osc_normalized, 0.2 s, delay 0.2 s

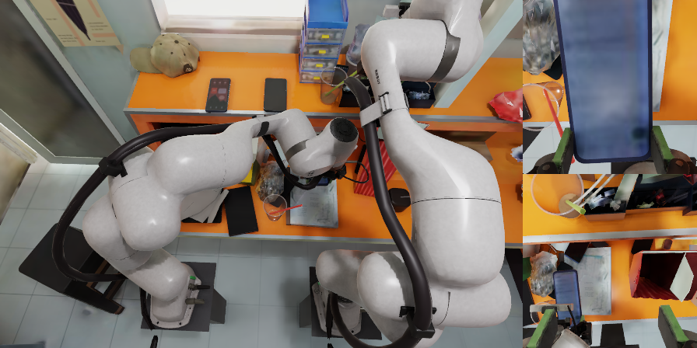R 441 -320 601, 34 0 -94, 0 -100 0, 91. L 311 -203 272, 13 1 -99, 2 -100 -1, 70. Camera -162 -32 1156, 48 2 -87, 4 -100 -1

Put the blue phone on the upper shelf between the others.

[-0.041, 0.038, -0.089, -0.007, 0.037, 0.026, -1.00, 0.088, 0.246, 0.232, 0.000, 0.000, 0.000, -0.10]
